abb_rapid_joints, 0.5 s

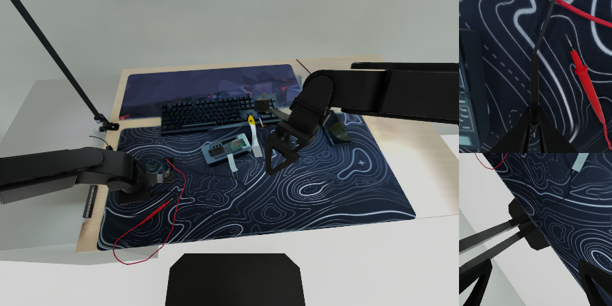R joints -71 38 97 -102 -105 -6 69, 434 -85 205, -40 32 -86, 67 -53 -52, 99. L joints 46 -51 -92 91 39 -24 -52, 422 274 18, 1 0 -100, -98 -18 -1, 9. Torso joints 40. Base. Camera 221 25 601, 51 0 -86, 0 -100 0
T_ROB_R: MoveAbsJ [-70.7,37.8,96.8,-102.1,-104.8,-5.7,69.0], vmax, fine, tool0;
T_ROB_R: g_MoveTo 98.6;
T_ROB_L: MoveAbsJ [45.7,-51.4,-91.8,90.6,39.5,-24.2,-51.8], vmax, fine, tool0;
T_ROB_L: g_MoveTo 9.1;
Set_torso [40.0];
Set_base [0.0,0.0,0.0];

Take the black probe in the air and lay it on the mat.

T_ROB_R: MoveAbsJ [-70.7,37.8,96.9,-102.0,-104.9,-5.7,69.0], vmax, fine, tool0;
T_ROB_R: g_MoveTo 100.0;
T_ROB_L: MoveAbsJ [45.6,-51.4,-91.9,90.6,39.3,-24.1,-52.1], vmax, fine, tool0;
T_ROB_L: g_MoveTo 26.2;
Set_base [-0.1,0.0,0.0];
